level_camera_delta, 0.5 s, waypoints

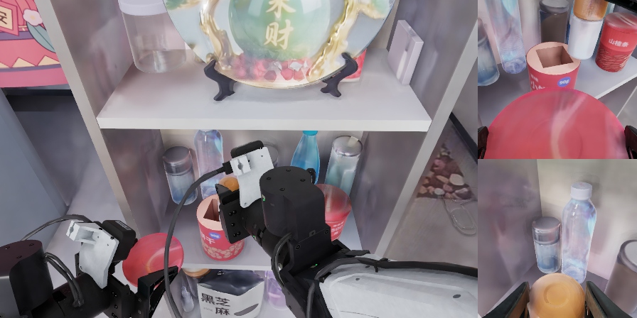R -24 399 376, -47 25 85, 88 0 48, 38. L -152 457 281, 57 35 74, 81 -6 -59, 90. Camera 625, -2 67 74, 100 3 0

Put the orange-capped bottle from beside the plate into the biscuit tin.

R483512527497500499490 L500500500500500500490
